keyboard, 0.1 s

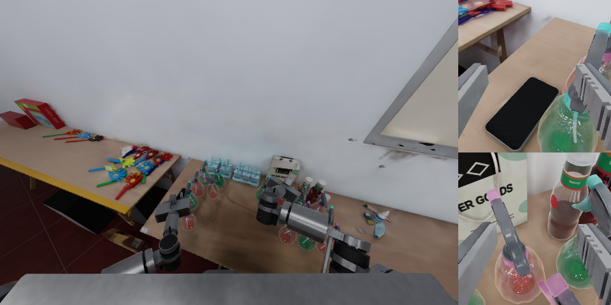R 321 642 464, 59 57 58, 71 -1 -71, 41. L -279 678 429, -24 37 90, 96 0 26, 47. Base. Camera 895, 0 66 75, 100 0 0

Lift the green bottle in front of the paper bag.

R> x1 L> x1 B 0 1 0.5
